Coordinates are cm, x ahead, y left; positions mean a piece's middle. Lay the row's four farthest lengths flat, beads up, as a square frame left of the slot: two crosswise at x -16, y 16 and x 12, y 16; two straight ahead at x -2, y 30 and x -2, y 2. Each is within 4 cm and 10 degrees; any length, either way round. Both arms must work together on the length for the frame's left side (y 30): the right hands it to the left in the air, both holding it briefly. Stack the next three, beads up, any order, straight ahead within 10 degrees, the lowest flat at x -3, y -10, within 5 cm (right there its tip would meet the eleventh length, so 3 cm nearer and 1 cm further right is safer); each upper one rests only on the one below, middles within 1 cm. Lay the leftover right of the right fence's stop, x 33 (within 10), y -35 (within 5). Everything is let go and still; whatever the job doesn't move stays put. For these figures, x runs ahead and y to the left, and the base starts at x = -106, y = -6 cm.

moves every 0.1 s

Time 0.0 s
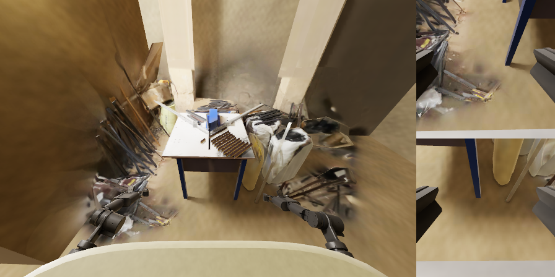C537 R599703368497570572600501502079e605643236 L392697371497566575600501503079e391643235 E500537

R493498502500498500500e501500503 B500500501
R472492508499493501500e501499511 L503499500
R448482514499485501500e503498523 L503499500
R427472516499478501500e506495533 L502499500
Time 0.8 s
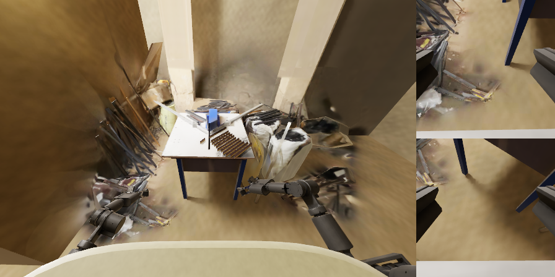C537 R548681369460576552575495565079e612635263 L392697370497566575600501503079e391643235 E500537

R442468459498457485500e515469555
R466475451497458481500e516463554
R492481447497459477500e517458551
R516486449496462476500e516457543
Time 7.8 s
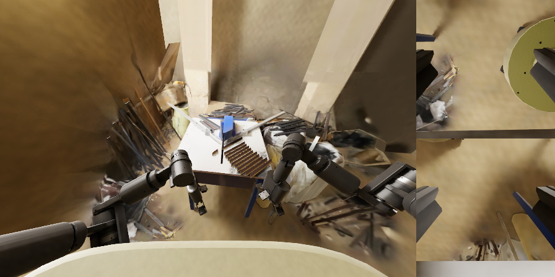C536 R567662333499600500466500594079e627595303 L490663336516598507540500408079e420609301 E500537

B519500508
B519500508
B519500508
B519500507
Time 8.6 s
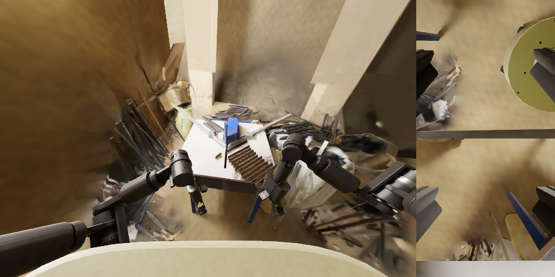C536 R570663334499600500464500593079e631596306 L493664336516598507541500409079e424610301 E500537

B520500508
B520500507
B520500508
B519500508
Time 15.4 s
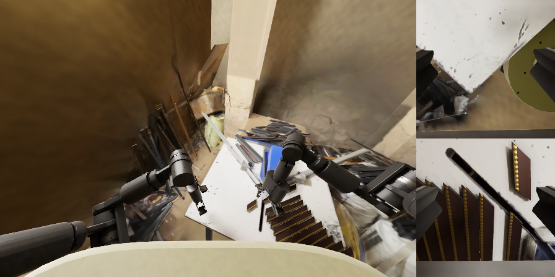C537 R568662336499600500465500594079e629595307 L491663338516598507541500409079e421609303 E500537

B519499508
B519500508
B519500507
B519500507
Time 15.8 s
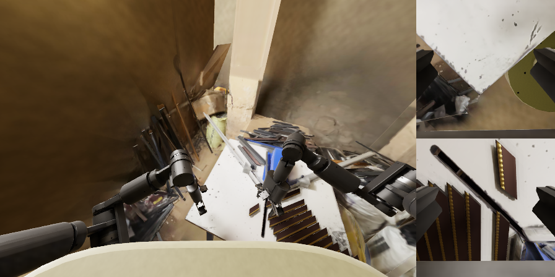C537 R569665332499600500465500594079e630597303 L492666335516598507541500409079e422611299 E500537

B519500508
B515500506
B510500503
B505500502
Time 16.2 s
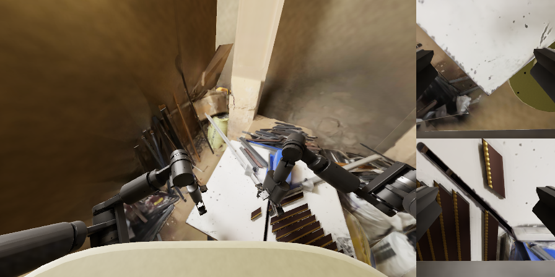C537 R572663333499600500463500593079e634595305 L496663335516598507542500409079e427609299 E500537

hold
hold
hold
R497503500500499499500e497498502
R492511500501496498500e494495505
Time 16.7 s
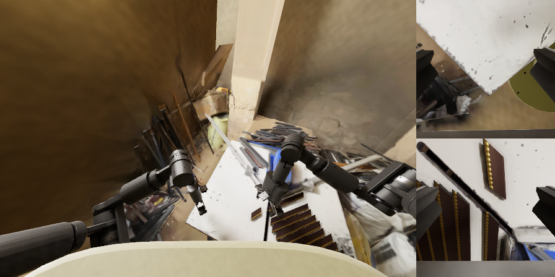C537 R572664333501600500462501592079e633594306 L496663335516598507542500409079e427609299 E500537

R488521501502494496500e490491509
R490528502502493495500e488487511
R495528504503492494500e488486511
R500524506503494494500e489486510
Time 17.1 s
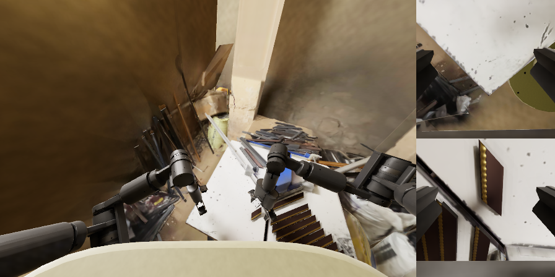C537 R569675334508600504453501588079e629590309 L496663335516598507542500409079e427609299 E500537

R501514505502496496500e492491507
R500505502e497496502
hold
hold
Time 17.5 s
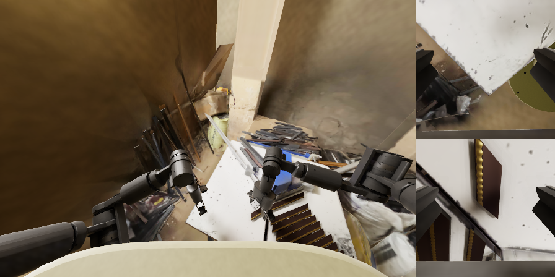C537 R569678335510599505451501587079e627588311 L496663335516598507542500409079e427609299 E500537

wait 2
R500506501501500500463
R500512501501500500463
R500514500500501500471
R500510500500501500491
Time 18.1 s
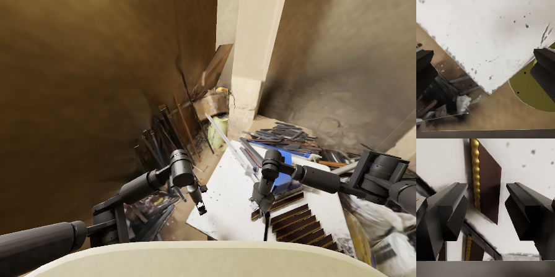C537 R569682335510599506451500587036e627589310 L496663335516598507542500409079e427609299 E500537

R500507500500500500506
R500506500
R500507500
R500507500
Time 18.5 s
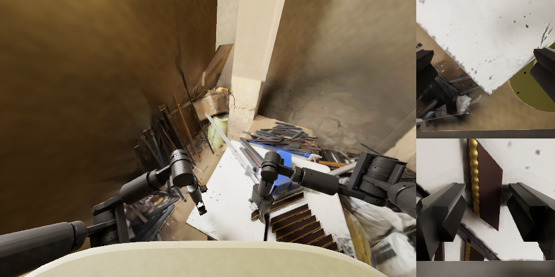C537 R569685336510599506452500588039e626591310 L496663335516598507542500409079e427609299 E500537

R500504499500500500480
R500501499500500500480
R500500500500500500485
R500500500500500500492
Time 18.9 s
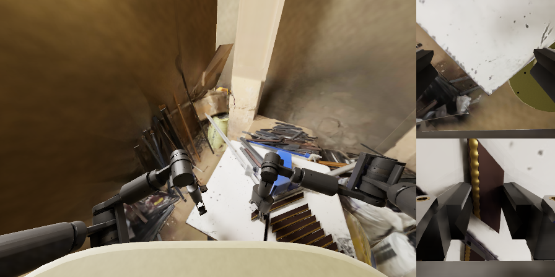C537 R569685335510599506452500588027e626591310 L496663335516598507542500409079e427609299 E500537

R500500500500500500492
R500500500500500500492
R500494500
R500488500
R500486500
R500486500
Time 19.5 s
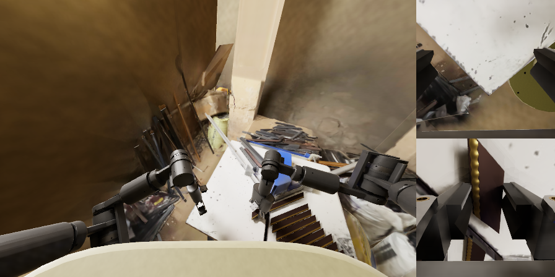C537 R569682335511599506451500587027e626589310 L496663335516598507542500409079e427609299 E500537

R500486501
R500487501
R500486500
R500486500
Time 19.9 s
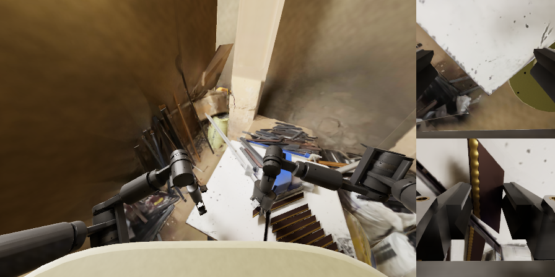C537 R569676335511599506451500587027e627586311 L496663335516598507542500409079e427609299 E500537

R500486501
R500485500
R500485500
R500487500
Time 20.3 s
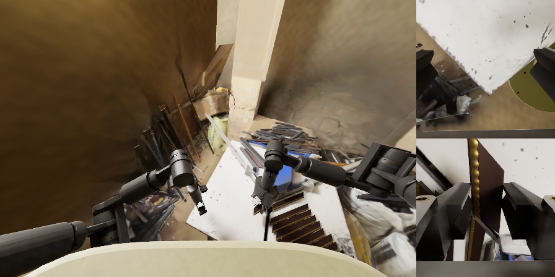C537 R569670335511599506451500587027e627584312 L496663335516598507542500409079e427609299 E500537

R500493501
R500498501
hold
hold
R506501502e504498499
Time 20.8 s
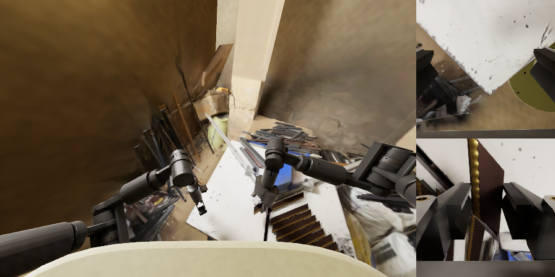C537 R569669335511599506451500587027e629582312 L496663335516598507542500409079e427609299 E500537

R524505506499498499490e517492496
R547510510498497498490e532484492
R569512513498497497490e545476485
R584512512498498497490e552471477
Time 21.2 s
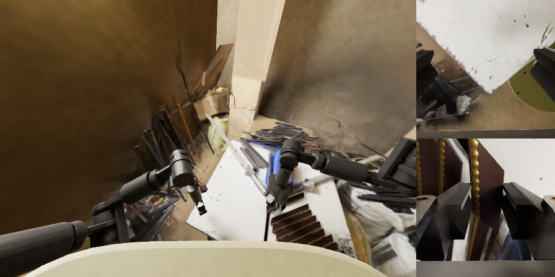C537 R586674336513599504449504586027e636576302 L490665334516598507539500408079e420610300 E500537

R594509508e556468469
R597506502500501500490e556467460
R595504496500502502490e551470455
R586502492501503502490e543474454
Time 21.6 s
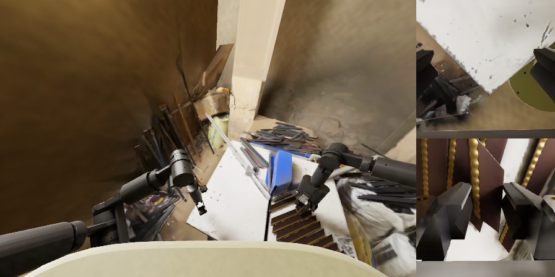C537 R625677336512599503449504586027e657564287 L490665334516598507539500408079e420610300 E500537

R571500490503504502490e532480458
R554500489503504502490e524485465
R532500493502503501490e513492479
R512500497e504497492
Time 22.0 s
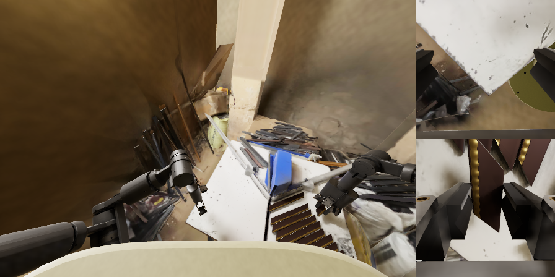C537 R645677333511599506453500588027e667558274 L490665334516598507539500408079e420610300 E500537

R502499499
hold
hold
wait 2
R503500504e499501501
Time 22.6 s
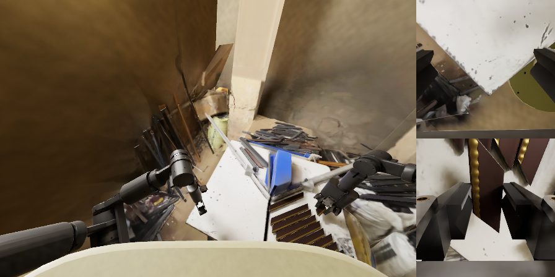C537 R645677333511599506452500588027e667558274 L490665334516598507539500408079e420610300 E500537

R509500512500499500490e498504503
R517500522501497499490e497507505
R524501529501497499490e495510508
R528502530501498499490e494513509
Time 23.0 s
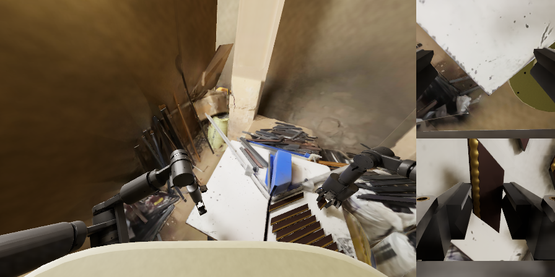C537 R654677343512599508448499586027e665561277 L490665334516598507539500408079e420610300 E500537

R532503529501498499490e494515509
R534505524500498500490e493515509
R533507518499498501490e493515509
R529508511e493515508
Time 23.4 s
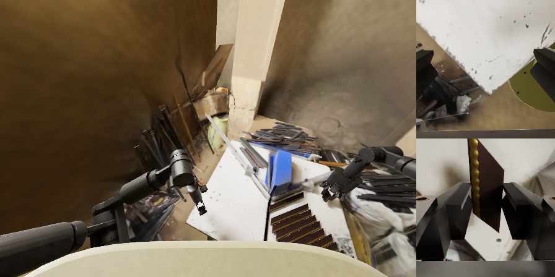C537 R668679352512599508445499583027e662567280 L490665334516598507539500408079e420610300 E500537

R525508505499500501490e494513505
R519507501e495510505
R510505500499500501490e497506503
R504502499e498503502
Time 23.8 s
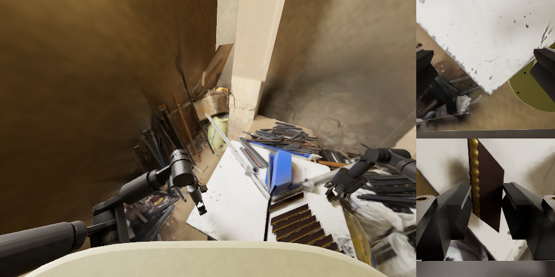C537 R675681353510599507444500583027e661571282 L490665334516598507539500408079e420610300 E500537

hold
hold
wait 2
R500506501
R500512502
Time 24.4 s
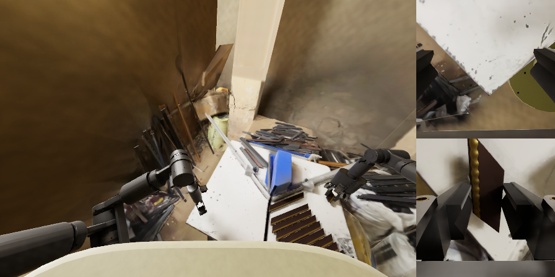C537 R675683353510599507444500583027e660572282 L490665334516598507539500408079e420610300 E500537

R499511502
R499508501
R500506500
R500503500500500500514
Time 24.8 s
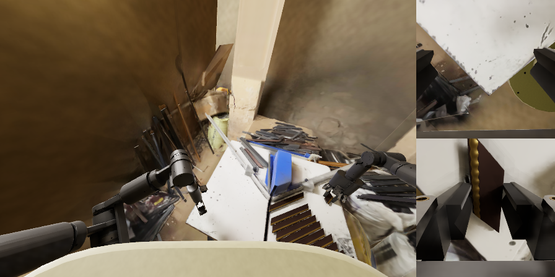C537 R675686353510599506444500583028e659574283 L490665334516598507539500408079e420610300 E500537

R500500500500500500511
R500499500500500500509
hold
R500494500
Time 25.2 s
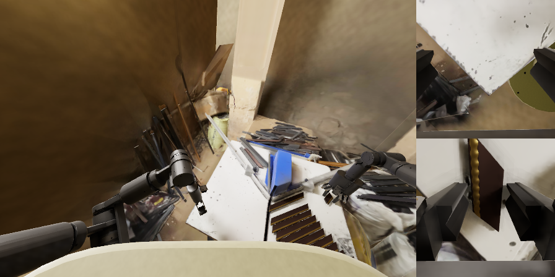C537 R675686353510599506444500583036e659574283 L490665334516598507539500408079e420610300 E500537

R500488500
R500486500
R501485500
R501485500
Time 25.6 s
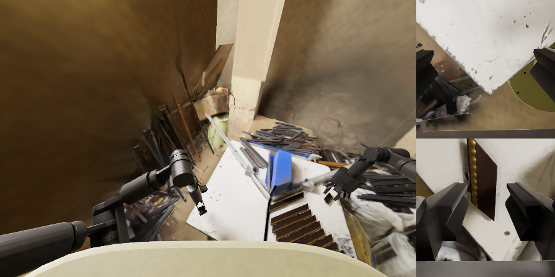C537 R674680354510599507444500583036e661571282 L490665334516598507539500408079e420610300 E500537

R501488500
R500488500
R500486500
R501485500
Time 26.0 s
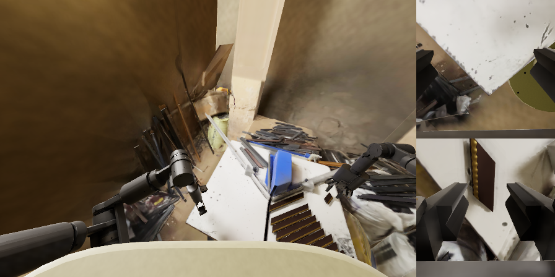C537 R674675354510599507444500583036e662568281 L490665334516598507539500408079e420610300 E500537

R501485499
R501486499
R501487500
R501493500
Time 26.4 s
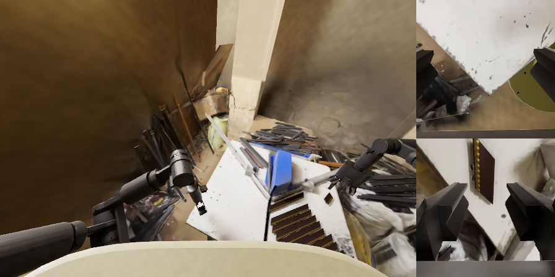C537 R674669354510599507444500583036e663566280 L490665334516598507539500408079e420610300 E500537

hold
hold
hold
R496501500500501500500e500500500
R487503499500503501500e500501500
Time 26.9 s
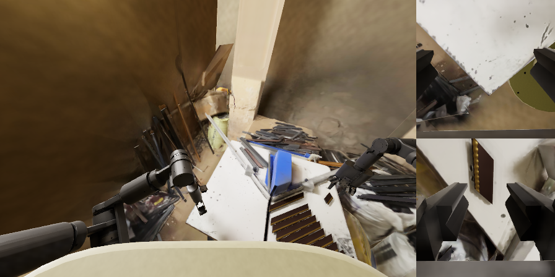C537 R673669354510599507446499584036e663566280 L490665334516598507539500408079e420610300 E500537

R475505497499504502500e500502500
R464507494499505503500e500504500
R456509490499507504500e500504499
R452509487499508504500e500504499
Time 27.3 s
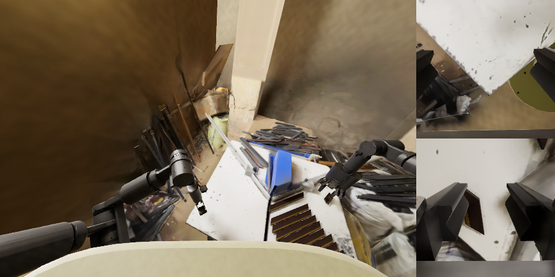C537 R657672351505600505455498589036e663567280 L490665334516598507539500408079e420610300 E500537

R451508484498508503500e500505500
R453507481498507503500e499505500
R457507480498506503500e500504499
R464505481498506503500e500504500
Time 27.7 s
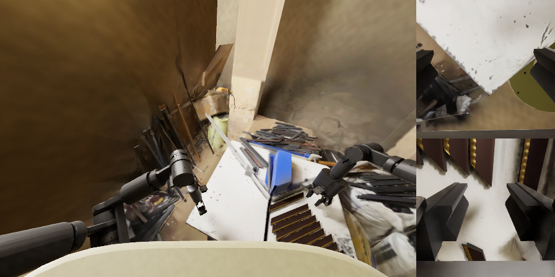C537 R638675343501600501466499594036e663569280 L490665334516598507539500408079e420610300 E500537

R473503485498505502500e499503500
R484501491e499502501
R494500497e500501500
hold
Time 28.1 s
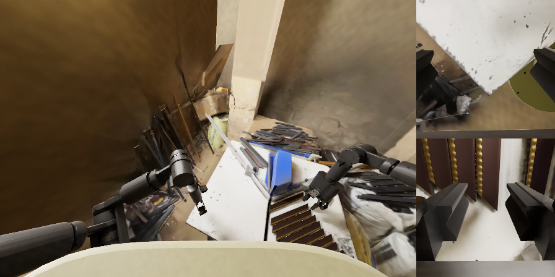C537 R632676339500600500469500595036e663570279 L490665334516598507539500408079e420610300 E500537

hold
hold
hold
R504503503500500500477
R509506505500500500477
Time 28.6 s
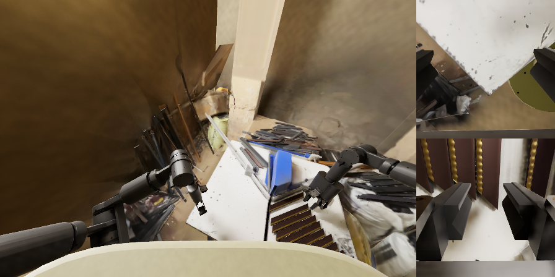C537 R633677340500600500469500595020e662570280 L490665334516598507539500408079e420610300 E500537

R510507506500500500483
R510507507
R509507507
R506505504
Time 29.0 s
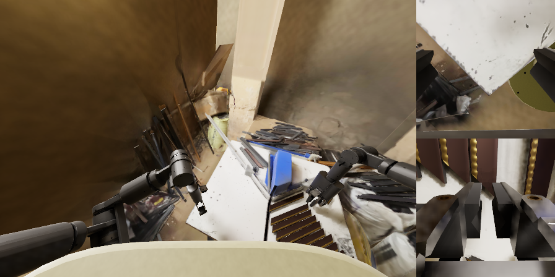C537 R638680342500600500469500595010e661572281 L490665334516598507539500408079e420610300 E500537

R506505504
R509506506
R510507507
R509507507
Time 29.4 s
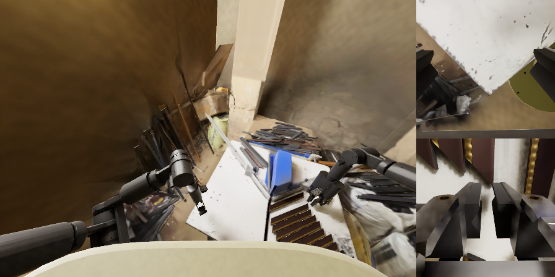C537 R642682345500600500469500595010e661573282 L490665334516598507539500408079e420610300 E500537

R509507506500499501500
R506504504
R502504501
R501506500
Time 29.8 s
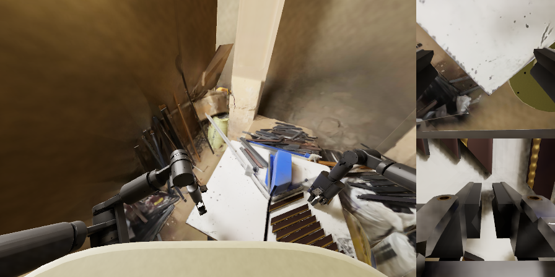C537 R644684346500600500468500595010e660574282 L490665334516598507539500408079e420610300 E500537

R501507500
R501507500
R495504498
R488501496
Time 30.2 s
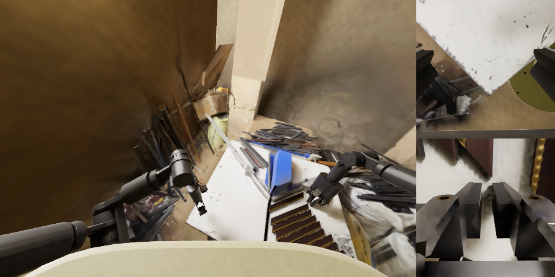C537 R643686346499600500468500595010e659575282 L490665334516598507539500408079e420610300 E500537

R487499496
R487499496
R493500497
R494500497
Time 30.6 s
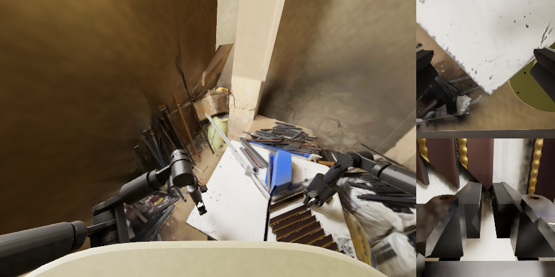C537 R638686344499600500468500595010e660575282 L490665334516598507539500408079e420610300 E500537

R491500497
R490500497
R491499497
R492500497
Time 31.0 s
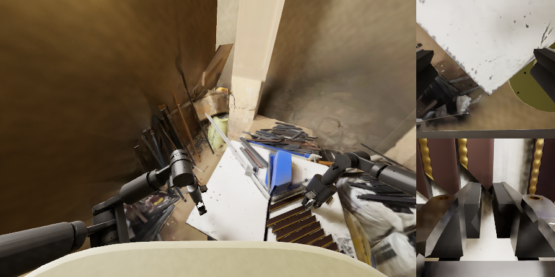C537 R634686343499600500468500595010e660575282 L490665334516598507539500408079e420610300 E500537

R492500498
R497494500
R502488502
R502492501
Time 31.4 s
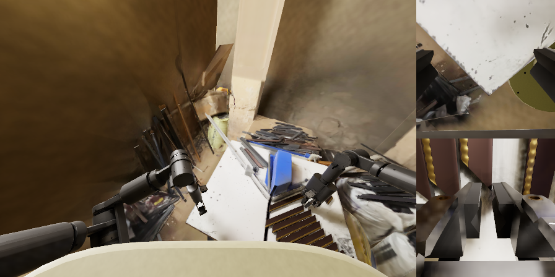C537 R633684343499600500468500595010e660574282 L490665334516598507539500408079e420610300 E500537

R501491500500500500527
R501488501500500500527
R501489501500500500520
R501494500500500500505
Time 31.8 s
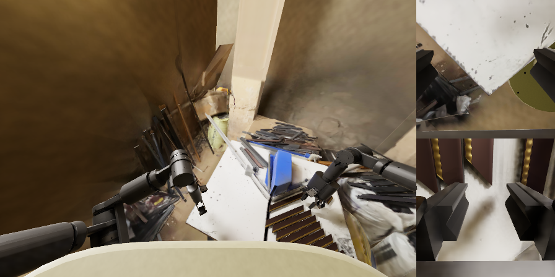C537 R634680343500600499468500595036e660572282 L490665334516598507539500408079e420610300 E500537

hold
hold
hold
R495501499e499501502
R483502497e496502505
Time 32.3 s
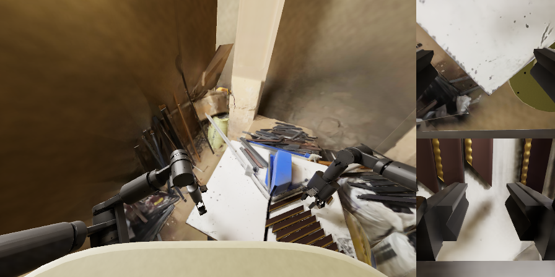C537 R632680343499600500468500595036e660572283 L490665334516598507539500408079e420610300 E500537

R468503493499500500500e492505510
R454503489498500499500e487507514
R445503485e484509517
R442502481499499500500e483509517
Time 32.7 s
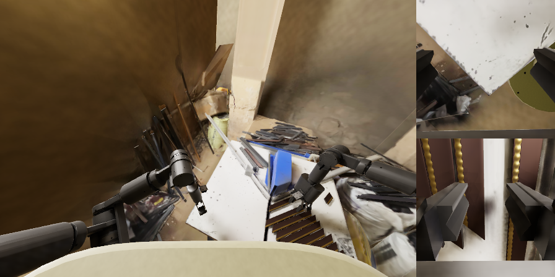C537 R612681338500600498470502595036e655575288 L490665334516598507539500408079e420610300 E500537

R439500478e480510518
R441499476e479510518
R446498475501499499500e479510516
R453496477e480509514
